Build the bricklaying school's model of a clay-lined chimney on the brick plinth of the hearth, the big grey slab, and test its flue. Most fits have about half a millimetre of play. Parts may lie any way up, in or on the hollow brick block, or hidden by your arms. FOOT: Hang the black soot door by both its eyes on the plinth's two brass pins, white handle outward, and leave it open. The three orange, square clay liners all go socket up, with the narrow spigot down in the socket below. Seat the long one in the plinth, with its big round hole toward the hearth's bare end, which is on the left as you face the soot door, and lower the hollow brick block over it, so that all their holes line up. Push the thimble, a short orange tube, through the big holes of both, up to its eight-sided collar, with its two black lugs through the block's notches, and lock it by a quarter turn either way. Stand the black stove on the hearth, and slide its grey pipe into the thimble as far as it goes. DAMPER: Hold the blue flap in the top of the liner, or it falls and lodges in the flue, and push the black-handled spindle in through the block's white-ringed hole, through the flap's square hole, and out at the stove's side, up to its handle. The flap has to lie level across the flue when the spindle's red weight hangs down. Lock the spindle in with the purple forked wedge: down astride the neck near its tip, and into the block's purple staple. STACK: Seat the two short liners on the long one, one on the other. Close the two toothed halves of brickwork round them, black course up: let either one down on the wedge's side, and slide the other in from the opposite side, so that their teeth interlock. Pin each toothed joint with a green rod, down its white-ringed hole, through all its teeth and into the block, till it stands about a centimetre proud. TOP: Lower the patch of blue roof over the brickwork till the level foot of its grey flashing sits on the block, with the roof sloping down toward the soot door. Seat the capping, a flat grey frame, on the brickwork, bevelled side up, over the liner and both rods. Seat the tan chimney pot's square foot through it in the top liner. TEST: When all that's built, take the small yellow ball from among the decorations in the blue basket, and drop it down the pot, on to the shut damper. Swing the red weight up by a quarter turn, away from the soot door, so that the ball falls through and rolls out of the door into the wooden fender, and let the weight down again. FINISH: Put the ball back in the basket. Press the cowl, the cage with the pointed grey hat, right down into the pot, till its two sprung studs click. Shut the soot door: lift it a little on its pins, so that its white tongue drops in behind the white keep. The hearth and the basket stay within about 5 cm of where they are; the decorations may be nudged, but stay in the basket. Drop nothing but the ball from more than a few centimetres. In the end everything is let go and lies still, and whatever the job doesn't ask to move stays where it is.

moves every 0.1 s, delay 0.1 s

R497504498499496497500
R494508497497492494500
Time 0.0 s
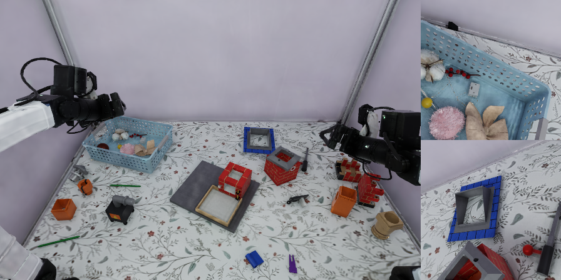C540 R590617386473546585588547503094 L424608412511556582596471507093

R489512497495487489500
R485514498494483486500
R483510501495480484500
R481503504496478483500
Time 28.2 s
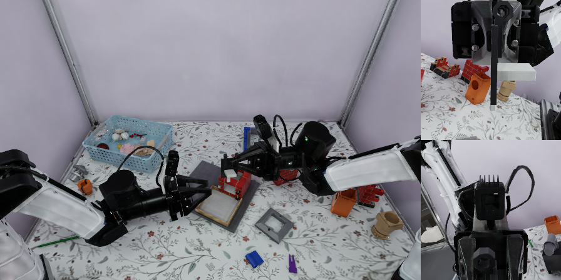C540 R512605350402492482481533593006 L501618342596491525521466408039

L521492510
L518495509
L516496508
L515495508
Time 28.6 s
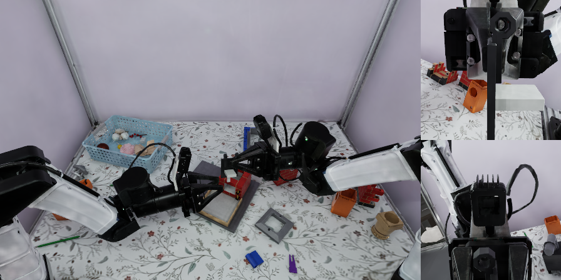C540 R512605350402492482481533593006 L507617344596490526521467408040

L514494507
L512495506
L512494506501499499500
L513494505501500498500
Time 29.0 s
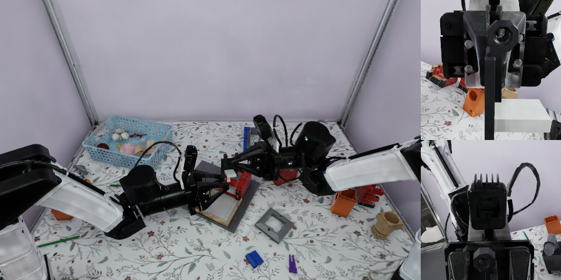C540 R512605350402492482481533593006 L510616344596490526521467408040

L511494505
L509495504
L506494503
L505493503
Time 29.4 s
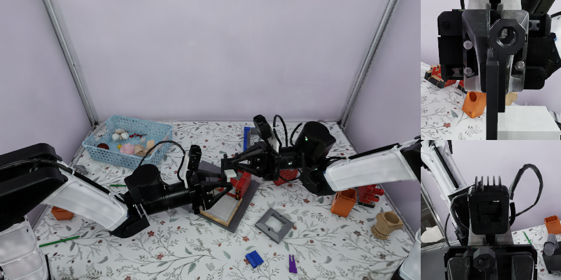C540 R512605350402492482481533593006 L512616345596490526521467408040

L504493503
L504493503
L503494503
L502496502
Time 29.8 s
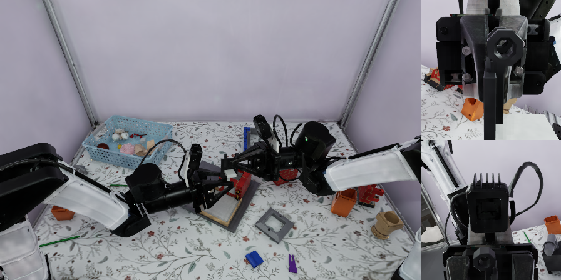C540 R512605350402492482481533593006 L513615345596489525521467408040

L501498501
hold
hold
L500500500500500500460
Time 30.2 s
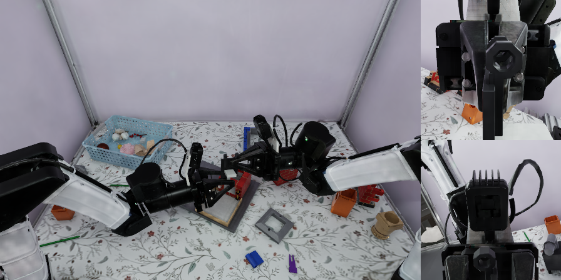C540 R512605350402492482481533592006 L513615346596489526521467408040

L500500500500500500460
L500500500500500500477
hold
hold
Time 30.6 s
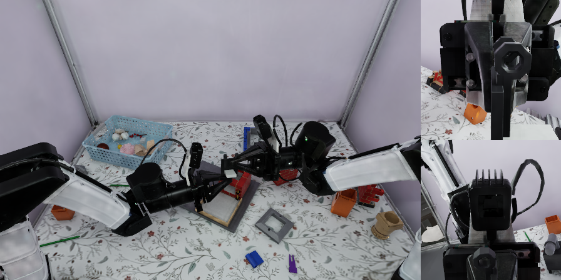C540 R512605349402492482481533592006 L513615346596489527522467408003

hold
R500500501500500500514
R500500500500500500512
R500500500500500500510
hold
R504500499500499500500
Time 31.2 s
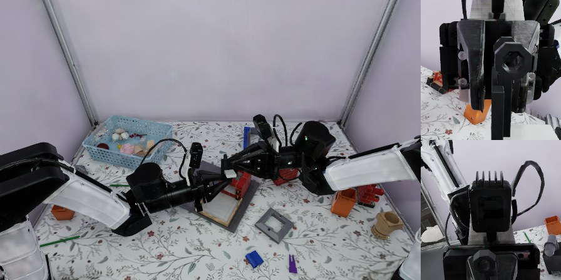C540 R512605350402492482480532593018 L513615346596489527522467408003

R509500498500497500500
R517501499
R525502500500497500500
R532511508499501498500
R535521513497505495500
R532530514495508492500
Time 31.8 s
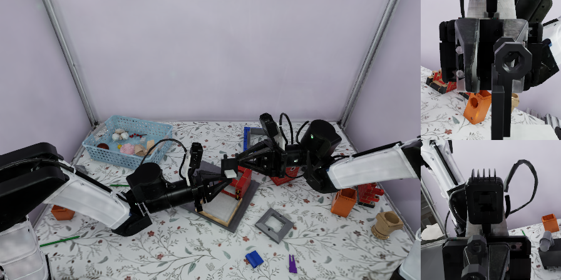C540 R518606353402493483482533593018 L513615346596489527522467408003

R527535514494511490500
R523533511495510490500
R522535510495511488500
R524539510495512486500
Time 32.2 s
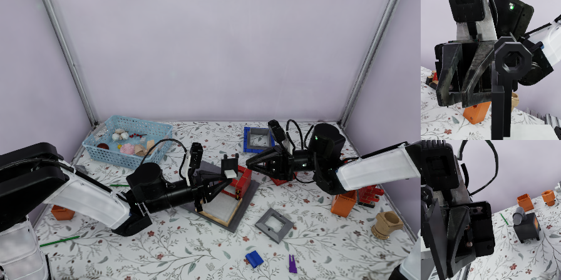C540 R525616358400501493494540591018 L513615346596489527522467408003

R524540507495512486500
R526543503494511485500
R527545499494510484500
R528545496494509484500
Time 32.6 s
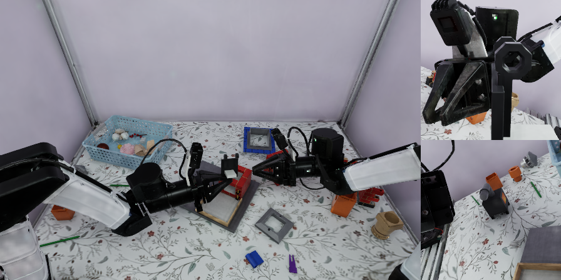C540 R530627362401514505511545589018 L513615346596489527522467408003

R531544492494507483500
R532543487494506483500
R531540485494504484500
R531537482494503486500
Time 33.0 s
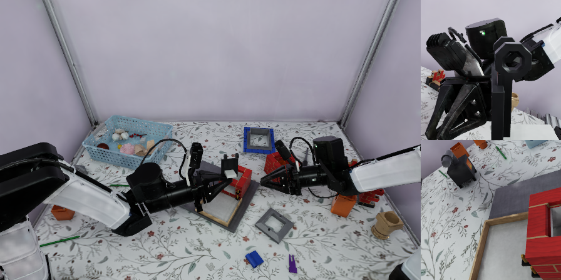C540 R538639362406531512526547584018 L513615346596489527522467408003

R530534481494503487500
R525524482496502491500
R519514484497501494500
R511505488
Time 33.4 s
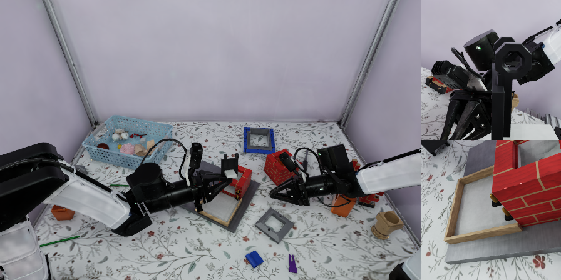C540 R545649360411544513536548580018 L513615346596489527522467408003

R507501491
R505500491 L501509502496499505497
R504498492 L502519503491499510497
R504498493 L502523503487498515497
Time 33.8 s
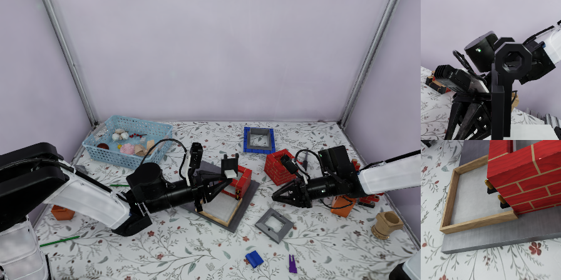C540 R546650359412546513537548580018 L513615346596490527522467408003

R504497493 L500522503484497518497
R503497493 L496511501484496517497
R501497494 L493501500484495516497
R499498496 L489500498483494517497
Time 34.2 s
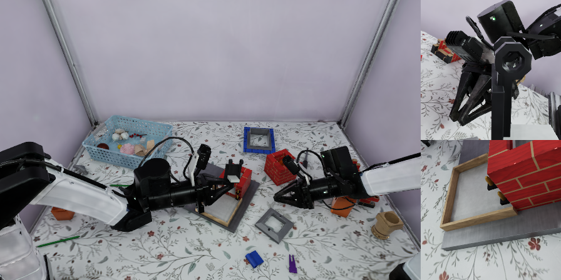C540 R547650358412546514538547580018 L514620346596506527527461412003

R499499497 L486503497482493518497
R499499498 L481507495481492520497
L478510494481491521497
L474511492481490522497
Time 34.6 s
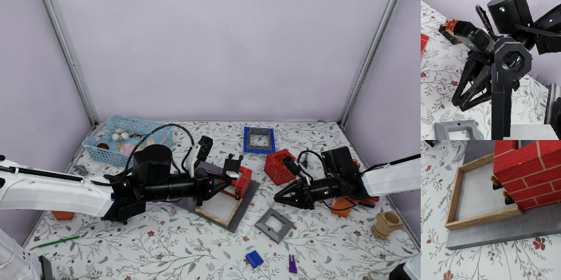C540 R547649357412545513536548580018 L512615345594521529535454418003

L471512491481489522497
L469514491481488523497
L468515491482487523497
L470517493483486524497
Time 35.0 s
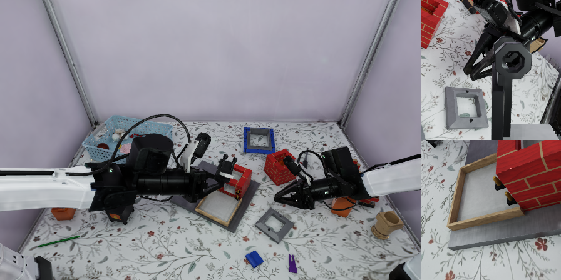C540 R547649357411545512536548580018 L507614342587540530548450428003

L472518494484486524497
L477521497485486525497
L481525500485486526497
L487535502485487529497
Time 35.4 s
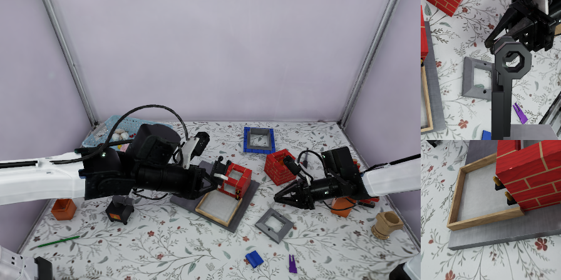C540 R547649357411545513536548580018 L504613340576557532563451439003

L489543503486487531497
L490547503487488531497
L490546503488489531497
L490545503490490531497
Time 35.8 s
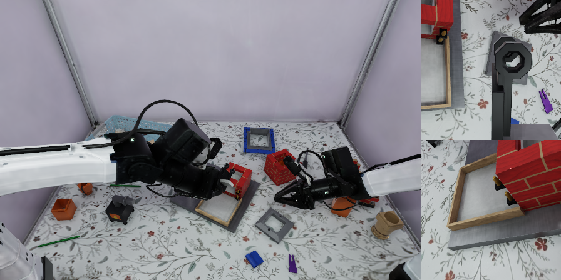C540 R547649357411545513536548580018 L507622341558576529577461450003

L490545504491490530497
L487545502491491530497
L485545501492492530497
L484543501493493529497
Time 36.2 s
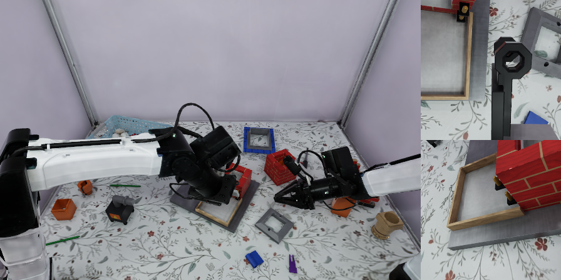C540 R547649357411545513536548580018 L511634343537590525587476457003

L485542500494494528497
L486538501495495524497
L487533503496496520497
L485523502498496516497
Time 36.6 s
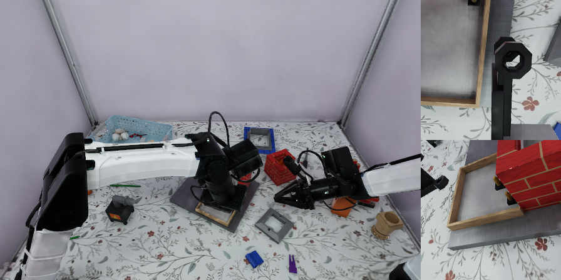C540 R547649357411545513536548580018 L514645344519596520591490459003

L485517505499496512497
L486513506500497510497
L487512508500497509497
L487512507500497509497
